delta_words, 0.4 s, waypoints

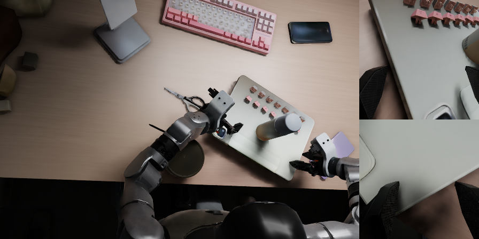R 565 837 31, -34 92 20, 88 23 42, 57. L 349 831 158, 82 51 27, 52 -46 -72, 82. Camera 884, 22 96 16, 97 -23 0

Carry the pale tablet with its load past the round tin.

R left 25 up 5 away 19 tipaway 5 ccw 4 tipleft 5 close 2 L right 19 up 16 near 17 cw 3 tipright 3
